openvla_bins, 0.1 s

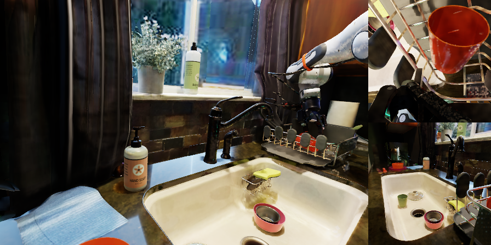R 615 50 848, -12 95 -30, 96 19 20, 83. Camera 310, 7 -98 -20

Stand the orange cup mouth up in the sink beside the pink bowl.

127 133 130 128 128 128 241
